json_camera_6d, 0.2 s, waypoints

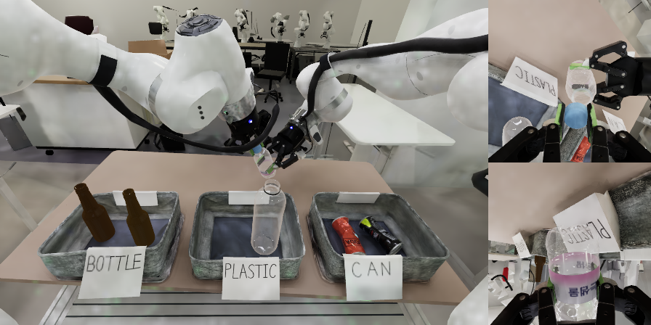R 64 13 712, -66 75 -7, 66 54 -51, 44. L 31 -43 604, 28 45 85, 74 -66 10, 30. Camera 560, 3 -82 -57
{"right": {"position": [0.064, 0.013, 0.712], "rotation": [0.347, 0.384, 0.856, 0.663, 0.544, -0.513], "gripper": 0.044}, "left": {"position": [0.031, -0.043, 0.604], "rotation": [-0.606, -0.603, 0.519, 0.745, -0.659, 0.105], "gripper": 0.030}}

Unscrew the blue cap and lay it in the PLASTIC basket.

{"right": {"position": [0.065, 0.013, 0.713], "rotation": [0.343, 0.378, 0.860, 0.668, 0.545, -0.507], "gripper": 0.005}, "left": {"position": [0.009, 0.062, 0.592], "rotation": [-0.670, -0.460, 0.583, 0.711, -0.624, 0.324], "gripper": 0.000}}
